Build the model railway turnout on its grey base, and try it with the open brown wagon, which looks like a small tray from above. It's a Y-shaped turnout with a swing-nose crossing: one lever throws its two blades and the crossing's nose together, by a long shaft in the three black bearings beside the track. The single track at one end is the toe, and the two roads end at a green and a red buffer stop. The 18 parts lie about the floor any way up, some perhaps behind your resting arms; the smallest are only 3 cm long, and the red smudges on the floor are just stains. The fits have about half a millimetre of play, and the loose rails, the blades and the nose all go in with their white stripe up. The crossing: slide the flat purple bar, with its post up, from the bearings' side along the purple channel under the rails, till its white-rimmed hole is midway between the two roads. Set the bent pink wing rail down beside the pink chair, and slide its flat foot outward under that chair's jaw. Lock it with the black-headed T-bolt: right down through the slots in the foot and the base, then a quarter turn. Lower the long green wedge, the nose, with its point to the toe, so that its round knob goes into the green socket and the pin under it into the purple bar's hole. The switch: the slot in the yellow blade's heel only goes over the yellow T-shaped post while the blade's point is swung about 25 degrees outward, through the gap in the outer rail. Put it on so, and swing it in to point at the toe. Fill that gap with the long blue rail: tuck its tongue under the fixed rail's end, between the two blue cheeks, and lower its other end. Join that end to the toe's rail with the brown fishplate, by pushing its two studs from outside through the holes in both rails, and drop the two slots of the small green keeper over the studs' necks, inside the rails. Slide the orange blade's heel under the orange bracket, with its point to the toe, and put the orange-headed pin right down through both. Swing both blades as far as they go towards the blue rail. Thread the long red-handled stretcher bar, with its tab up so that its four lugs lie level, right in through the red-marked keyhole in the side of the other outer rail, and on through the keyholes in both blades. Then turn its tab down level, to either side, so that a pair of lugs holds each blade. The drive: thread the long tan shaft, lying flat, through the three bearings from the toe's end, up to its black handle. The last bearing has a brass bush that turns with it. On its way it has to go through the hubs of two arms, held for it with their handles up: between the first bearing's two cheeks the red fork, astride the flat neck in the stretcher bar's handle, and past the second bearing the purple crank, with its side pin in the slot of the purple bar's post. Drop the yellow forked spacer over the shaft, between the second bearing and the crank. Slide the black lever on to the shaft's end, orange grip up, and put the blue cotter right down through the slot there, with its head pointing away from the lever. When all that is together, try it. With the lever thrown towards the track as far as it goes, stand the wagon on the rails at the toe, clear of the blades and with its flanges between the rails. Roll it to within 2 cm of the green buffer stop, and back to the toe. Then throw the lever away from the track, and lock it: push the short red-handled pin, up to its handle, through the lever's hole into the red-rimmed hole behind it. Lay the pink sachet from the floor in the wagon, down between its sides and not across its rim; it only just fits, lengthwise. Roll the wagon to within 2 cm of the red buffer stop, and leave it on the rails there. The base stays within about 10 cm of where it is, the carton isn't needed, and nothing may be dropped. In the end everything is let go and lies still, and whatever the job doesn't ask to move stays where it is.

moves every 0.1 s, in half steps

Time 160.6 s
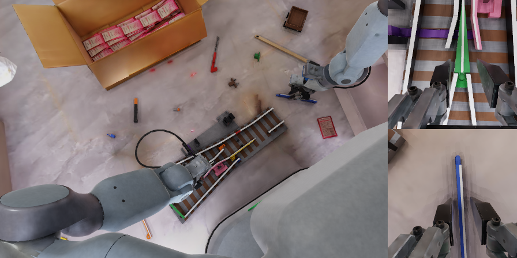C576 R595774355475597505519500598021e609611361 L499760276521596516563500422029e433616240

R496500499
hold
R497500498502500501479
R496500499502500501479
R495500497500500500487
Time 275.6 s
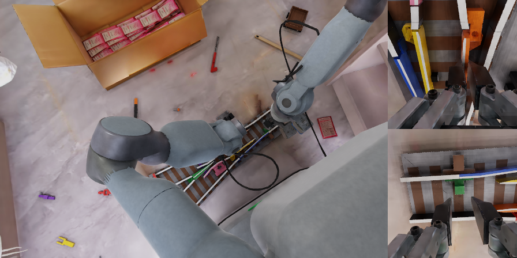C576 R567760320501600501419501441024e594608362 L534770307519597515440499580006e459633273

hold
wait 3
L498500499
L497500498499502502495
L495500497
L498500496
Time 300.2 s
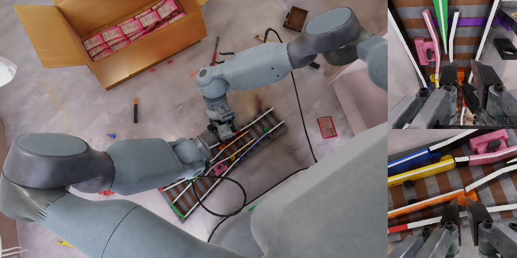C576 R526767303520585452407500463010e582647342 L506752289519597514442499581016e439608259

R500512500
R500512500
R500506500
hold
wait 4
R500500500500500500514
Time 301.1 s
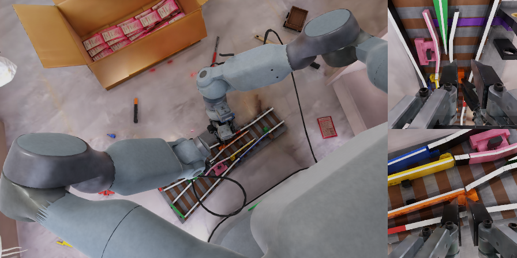C576 R526769303519586452407500463010e582647341 L506752289519597514442499581016e439608259

R500500500500500500508
R500500500500500500505
hold
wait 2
R498480506
R496462509
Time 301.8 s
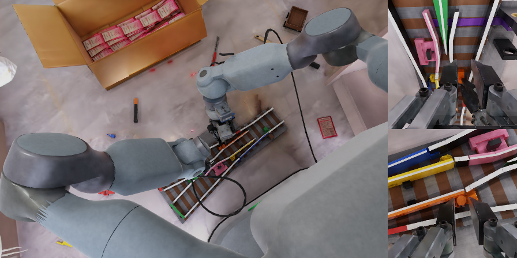C576 R526767303519586452407501464017e582647342 L506752289519597514442499581016e439608259

R495452516
R494450513
R496470507
R496488502
hold
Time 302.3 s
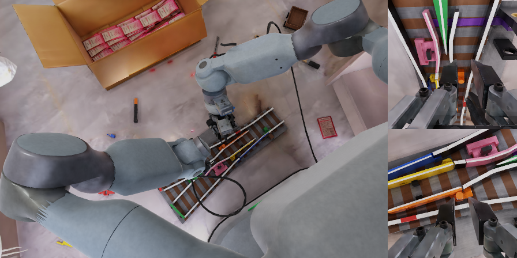C576 R525760306519586452407501464017e585642346 L506752289519597514442499581016e439608259

hold
R531500504509498501500
R561504509519498503500
R556502503515498503500
R551500495513498502483
R549502501515498503483
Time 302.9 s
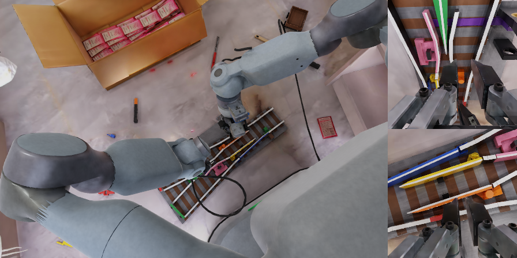C576 R536761308518592465407504464005e595640349 L506752289519597514442499581016e439608259

R557502501513498502491
R531500496509498501500e518484512
R524500496506498502500e511484509
R524500504508498503500
R529502502509498501500
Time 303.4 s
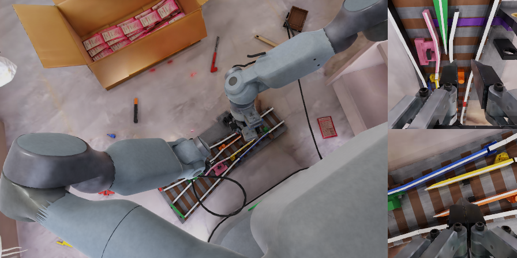C576 R545762309517595474407507463000e602637352 L506752289519597514442499581016e439608259

R524500499507500500500
R518500498
R518500502504498501500
R515502503
R516500498504500501500
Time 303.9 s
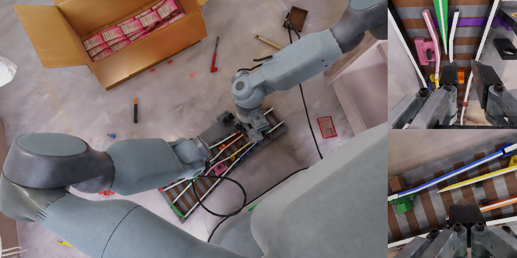C576 R549762310517596478407508463000e605636352 L506752289519597514442499581016e439608259

R515502503
R511500498
R506500499
hold
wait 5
R501516498
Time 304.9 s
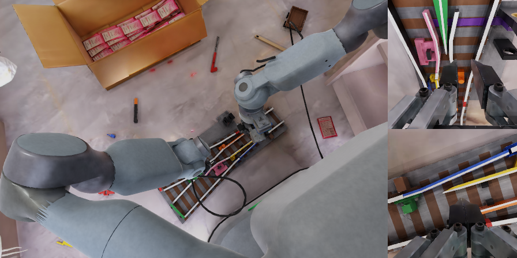C576 R550762310517596479407508463000e606636352 L506752289519597514442499581016e439608259

R502530497
R504536498
R502536497
R501522498
R501510498
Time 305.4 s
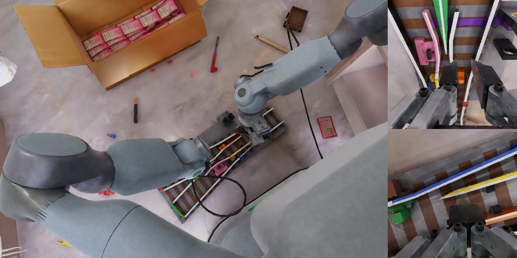C576 R551769309517596479407508464000e605639350 L506752289519597514442499581016e439608259

R501502498
R504500493
R507500490
R507500490
R505500492
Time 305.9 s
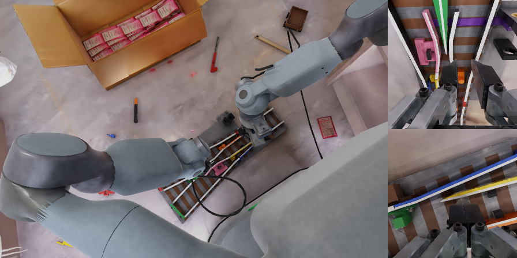C576 R552769307517596479407508463000e605639350 L506752289519597514442499581016e439608259

R505500492
R505500492
R505500492
R503500495
R502500497
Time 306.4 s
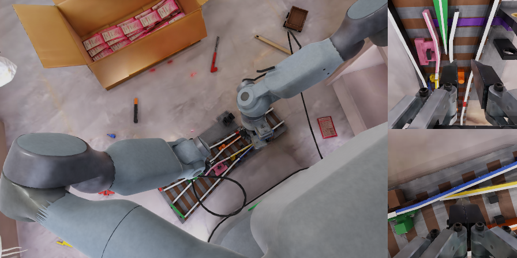C576 R553769306517596479407508463000e606639350 L506752289519597514442499581016e439608259

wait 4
R498500503
R496500507
R495482508
R492464509e498472518
R491452511e501464520
R493452510
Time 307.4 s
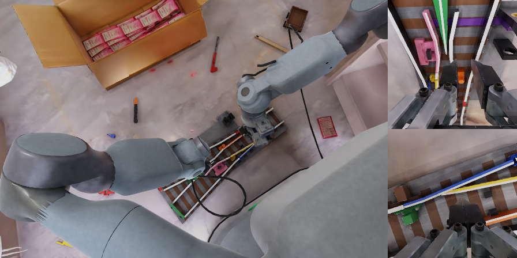C576 R553762307517596479407508463000e606635353 L506752289519597514442499581016e439608259

R496470507
R495488504
R497498505
R497498505
R497498505
R497498505
R498498503
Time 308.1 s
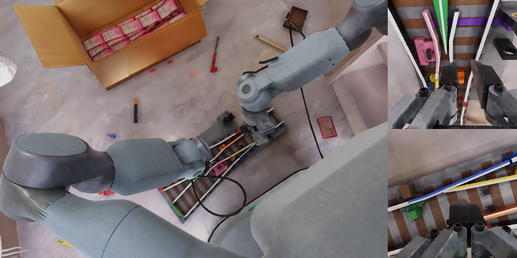C576 R552760307517596479407508463000e606633354 L506752289519597514442499581016e439608259

hold
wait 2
R493492515505486508500
R488486526508472513500
R482484543509468515532
R477486557507470514532
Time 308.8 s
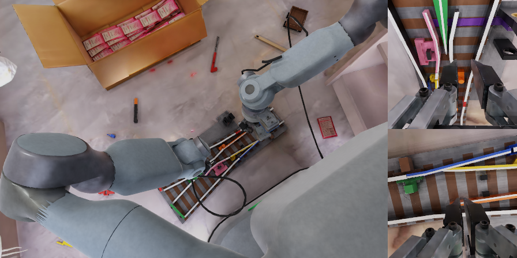C576 R549757314511599487415503447015e607629355 L506752289519597514442499581016e439608259

R485490552506480509525
R482494553506484506507e487470513
R479498562505482508500e485468512
R473498578508480510500
R484498550506488506500
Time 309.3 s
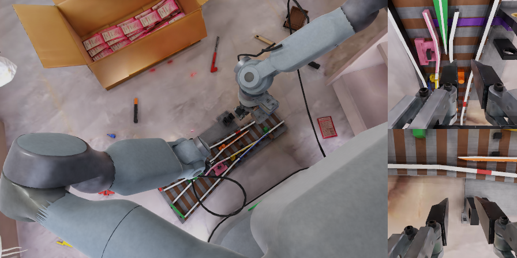C576 R543755329505600493425499434031e605622358 L506752289519597514442499581016e439608259

R487500546505490503500
R482500557504484505500
R474500576506484509500
R484500550504490505500
R488502547503490502500e481478507
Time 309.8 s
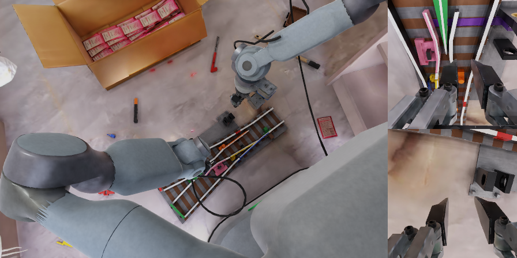C576 R539755341500600497433498426031e604619359 L506752289519597514442499581016e439608259

R479502558504486505500e474472507
R473500578507484507500
R487500553505490503500
R487502549505490503500
R477502557505484508500e471476505
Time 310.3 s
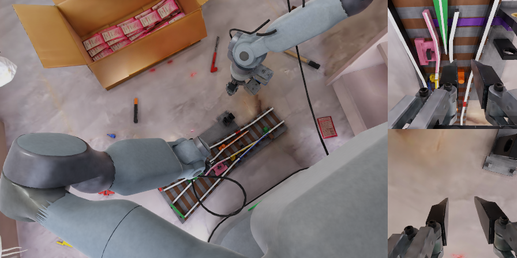C576 R533755354495600500443497418031e600615360 L506752289519597514442499581016e439608259

R475502572505484508500e463470505
R488500554505490503500
R488502554507490504500
R481506559506482506500
R478504571507482507500e461482498
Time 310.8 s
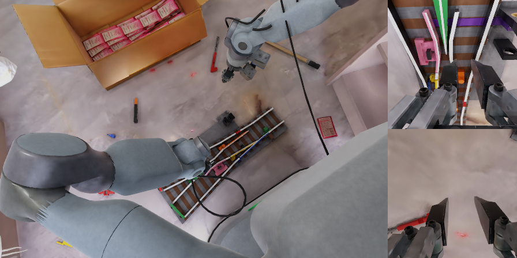C576 R527756368488599502454496411031e595611361 L506752289519597514442499581016e439608259

R486502551505490503500e462480499
R492504545505486503500
R490506541506484506500
R492506542506488506500
R492506531504490505500
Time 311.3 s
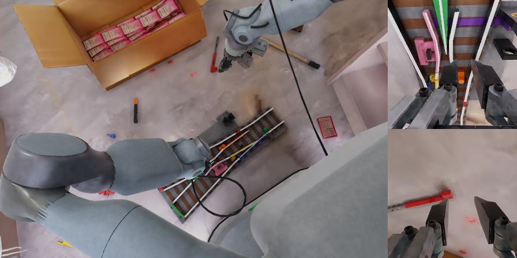C576 R524756379482598505465498406031e590609361 L506752289519597514442499581016e439608259

R494506524503490502500e479496496
R496504517502492501500e479494499
R496502517503490502500
R495504518506488506500
R496506514506486506500
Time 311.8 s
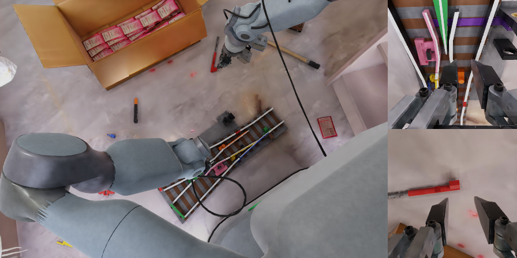C576 R522757383477597506474500403031e587609360 L506752289519597514442499581016e439608259

R500508512504486505500
R500508512502488504500
R502506508502494501500
R501504503
hold
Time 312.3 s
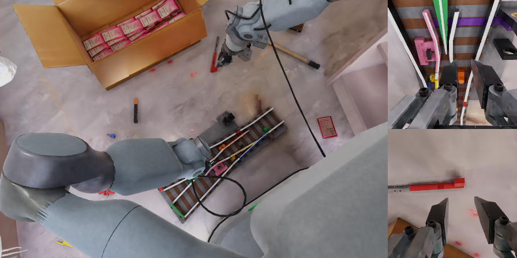C576 R522758384475597506480501402031e587610360 L506752289519597514442499581016e439608259

hold
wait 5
R500518500
R499534502
R501526498
R500522500
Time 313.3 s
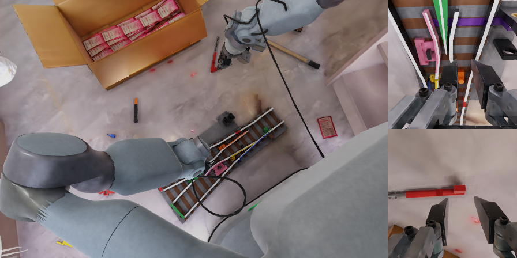C576 R522763385475597506480501402031e585614359 L506752289519597514442499581016e439608259

R497522501
R498526499
R498518499
R497514501
R496512499
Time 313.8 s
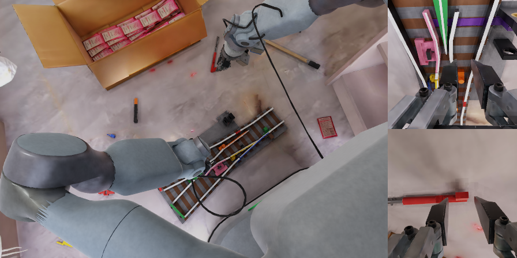C576 R522767385475597506480501402031e584618357 L506752289519597514442499581016e439608259

R496510499
R496512499
R496514499
R497512498
R497504501
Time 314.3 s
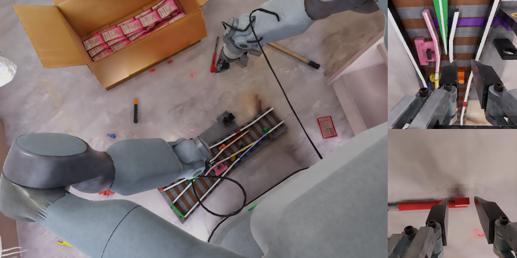C576 R521770385476597506480501402031e582621356 L506752289519597514442499581016e439608259

hold
R496498499
R497498498
R497498498500500500469
R497498498500500500469
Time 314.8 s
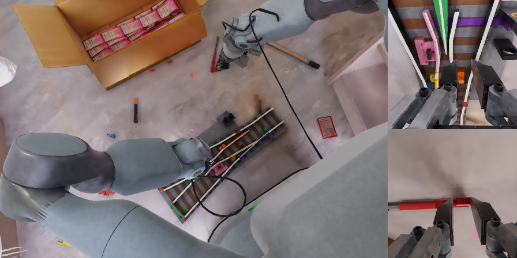C576 R521770385475597507480502402018e583621356 L506752289519597514442499581016e439608259

R497498498500500500479
R498500499500500500485
R498498499500500500485
R498498499500500500485
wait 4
R503456495496508499490
R508412491494514498490
R504406493489524498490
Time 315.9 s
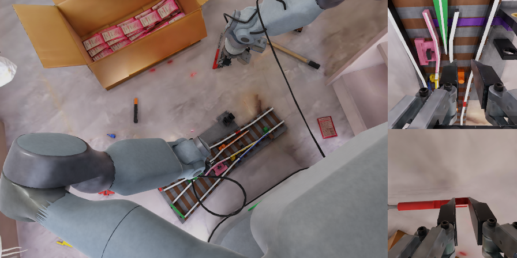C576 R523760384478597505473499404015e586613359 L506752289519597514442499581016e439608259

R501428484484532499490
R503444481482536498490
R505448484485536497490e518460509
R502450482485536497490e512460508
R508456481483534496490
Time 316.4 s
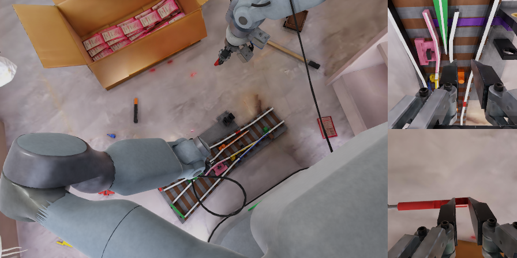C576 R523746379481598497443487419015e592602362 L506752289519597514442499581016e439608259

R510462480483536496490
R506464480485536497490
R502468475485536497490e508472503
R502472475485536497490e502472501
R507478478486534496490
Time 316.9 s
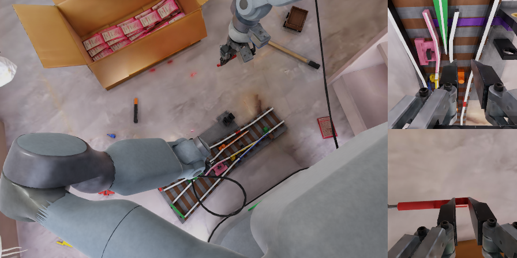C576 R525738373482598489419479445015e596597363 L506752289519597514442499581016e439608259

R507482474483534496490
R506486473483536496490
R502486475485536497490
R501490472485536497490e509492501
R502494471485536497490e509494501
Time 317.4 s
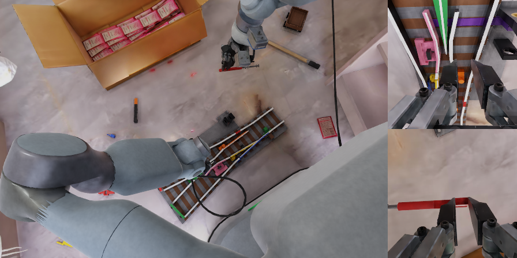C576 R525735366479596481406475479015e600596363 L506752289519597514442499581016e439608259

R507500471484536495490
R505502470484536495490
R502504471483536496490
R502506468483536496490
R502512471483536496490
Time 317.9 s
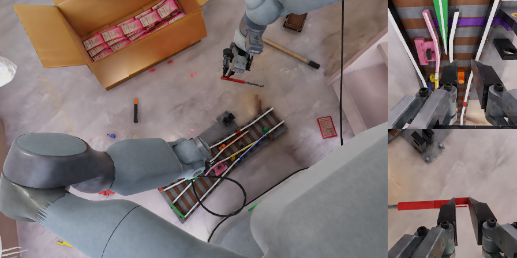C576 R525735358476594474403479514015e603598363 L506752289519597514442499581016e439608259

R499514468483536496490
R500516471484536495490
R500518471483536496490
R499520473483536496490
R499524473483538496490e509520497
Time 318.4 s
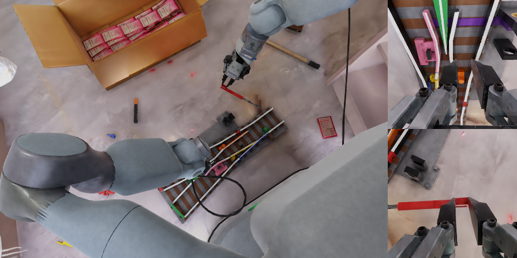C576 R524739351469590470413487548015e607604363 L506752289519597514442499581016e439608259

R496524473485538497490
R499528476484536495490
R499530476483536496490
R493530481485536497490
R500522493491522496490
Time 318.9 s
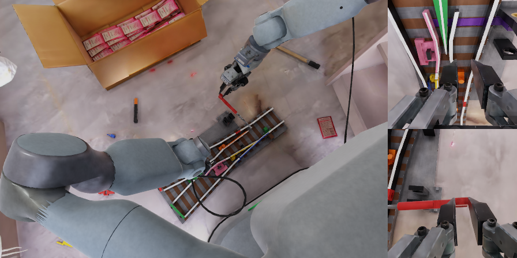C576 R523745345462587468432497573015e609610362 L506752289519597514442499581016e439608259

R498520496497512498490
R494520501498510499490
R495522492496508499490
R496518495497508498490
R494516498498508499490
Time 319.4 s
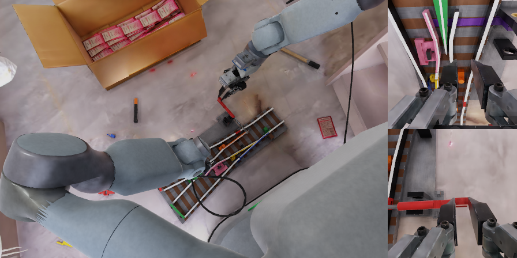C576 R521749344461586468438501578015e609614361 L506752289519597514442499581016e439608259

R494514498498506499490
R497516498498506499490
R498514499
R500510500
R501506503
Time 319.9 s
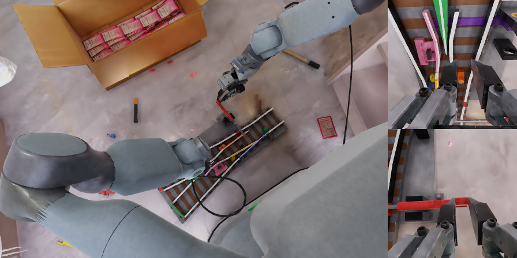C576 R521752343460586468440502580015e608616360 L506752289519597514442499581016e439608259

R499502504
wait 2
R498504503
R496504502501502498490
R491514511
R485522519
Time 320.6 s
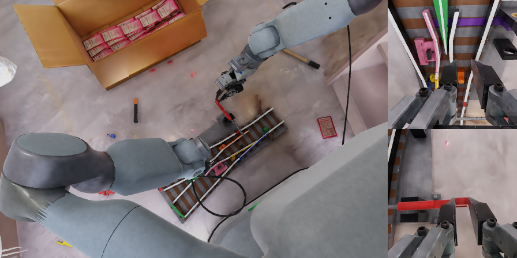C576 R519754344461586469440502580015e606618360 L506752289519597514442499581016e439608259

R484526528
R486528529
R484526528
R486524525
R491518521
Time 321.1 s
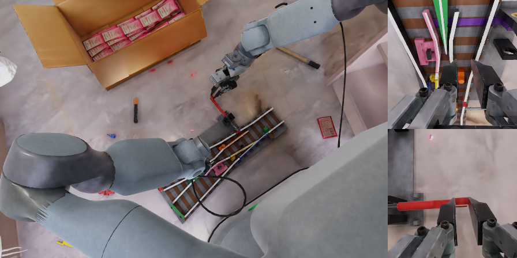C576 R515759350461587469440502580015e600622358 L506752289519597514442499581016e439608259

R498510511
R501504503
hold
hold
R500510500
R499516502
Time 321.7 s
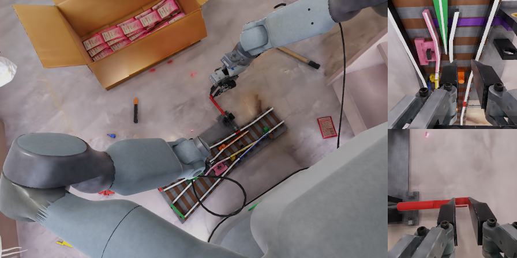C576 R515761350461587469440502580015e599624358 L506752289519597514442499581016e439608259

R502516501
R501514503
R501516503
R499516502
R502512501
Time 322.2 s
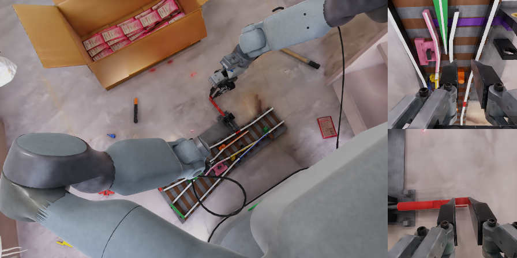C576 R515765351461587469440502580015e597627356 L506752289519597514442499581016e439608259

R502504501
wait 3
R503500499
R505500496
R505500496
hold
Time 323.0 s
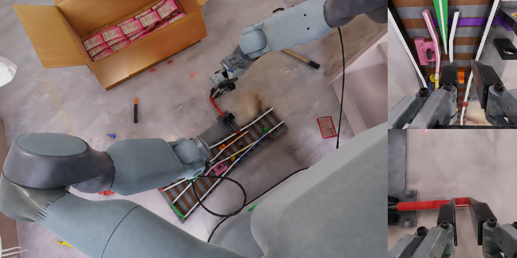C576 R515765350461586469440502580015e597627356 L506752289519597514442499581016e439608259

R502500501
R503500499
R503502499
R506504499
R506502499
R507502500
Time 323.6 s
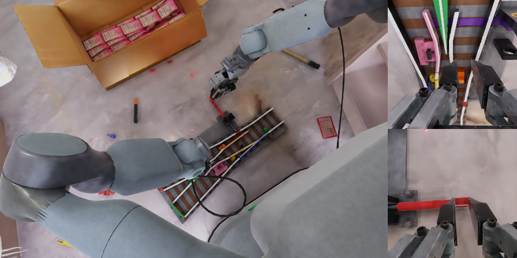C576 R515765350461586469440502580015e597627356 L506752289519597514442499581016e439608259

R506500499
R506500499
R504500498
R502500497
R503500495
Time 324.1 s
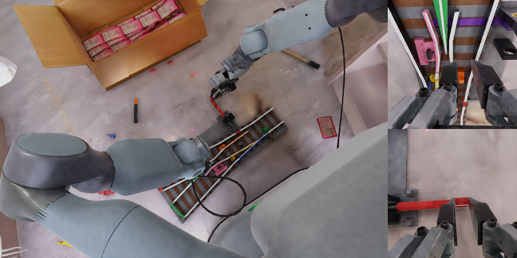C576 R516765350461587469441501580016e598627357 L506752289519597514442499581016e439608259

R503502495
R503504495
R506504494
R506502494
R505500492
R504502493
R504502493
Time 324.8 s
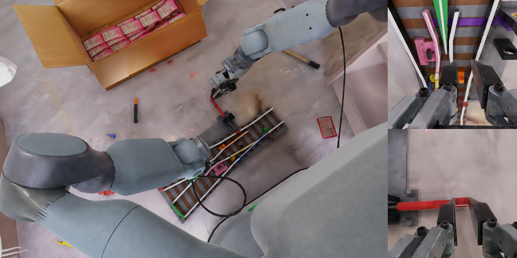C576 R516764350460587470441501581016e598626357 L506752289519597514442499581016e439608259

R504502493
R504502493
R504502493
R504502493
R504502493
R504502493
R504502493
R504502493
R503502495
R503502495
R503502495
R503502495
R503502495
R503502495
R503502495
R503504499
R501506503
R501506503
R501504503
hold
R495498508
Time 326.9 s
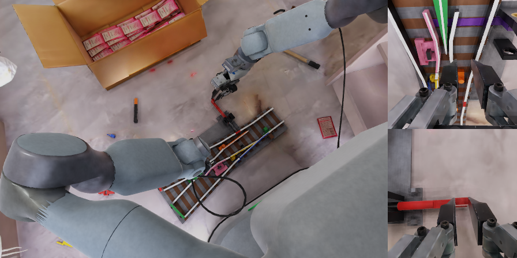C576 R517765348461587468440503580015e598627356 L506752289519597514442499581016e439608259

R493498510
R493498510
R493498510
R493498510
R493498510
R495498508
R497498505
R498498503
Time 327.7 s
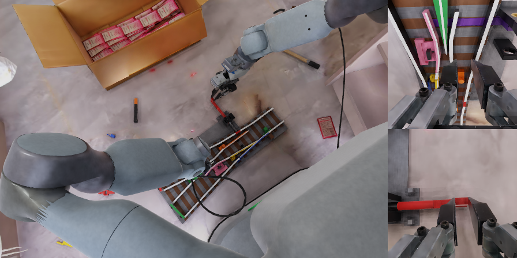C576 R516765349461587469440502580015e598627356 L506752289519597514442499581016e439608259

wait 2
R500500500
R501500498
R502500497
R503500495
R505500496
R506500494
R506500494
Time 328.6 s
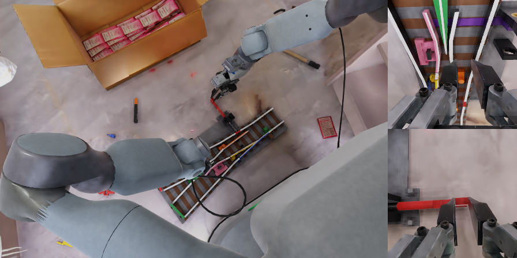C576 R516765349461587469440501580015e598627356 L506752289519597514442499581016e439608259

R506500494
R505500496
R505500496
R505500496
R503500495
R502502497
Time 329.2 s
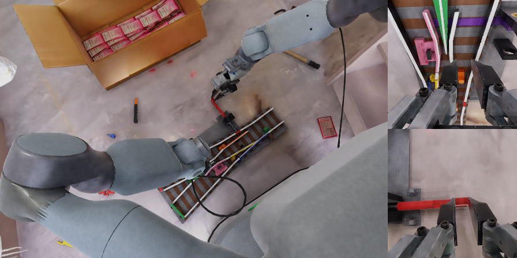C576 R516765349461587469441501580015e599627357 L506752289519597514442499581016e439608259

R504502498
R504500498
R502500497
R503502495
R503502495
R502500497
R502500497
R503502495
R504500493
R508500491
R508500491
R508502491
R508502491
R509500489
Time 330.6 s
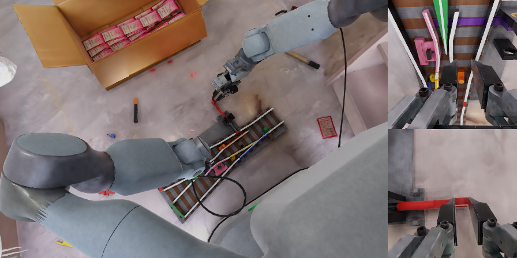C576 R517765347460587469441501580016e599626357 L506752289519597514442499581016e439608259

R509500489
R508500491
R508502491
R509502489
R509502489
